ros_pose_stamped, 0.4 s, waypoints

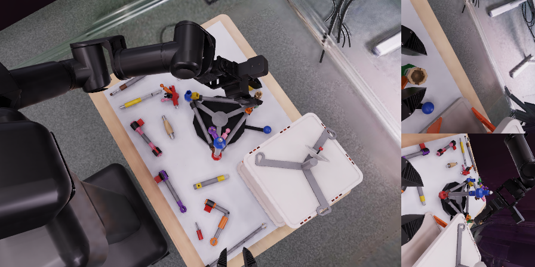R 298 -304 272, 44 77 -46, 87 -50 0, 38. L 623 35 118, 55 -34 -76, -53 -85 1, 46. Camera 270 -193 1102, 13 21 -97, 85 -53 0
right_pose: {position: {x: 0.2976, y: -0.3038, z: 0.2724}, orientation: {x: -0.739, y: -0.428, z: -0.450, w: 0.260}}
right_gripper: {position: 0.0384}
left_pose: {position: {x: 0.6229, y: 0.0351, z: 0.1181}, orientation: {x: 0.904, y: -0.256, z: 0.329, w: 0.096}}
left_gripper: {position: 0.0457}

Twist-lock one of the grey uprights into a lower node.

right_pose: {position: {x: 0.2977, y: -0.3036, z: 0.2726}, orientation: {x: -0.740, y: -0.428, z: -0.450, w: 0.260}}
right_gripper: {position: 0.0399}
left_pose: {position: {x: 0.6031, y: 0.0477, z: 0.1485}, orientation: {x: 0.904, y: -0.255, z: 0.330, w: 0.097}}
left_gripper: {position: 0.0465}
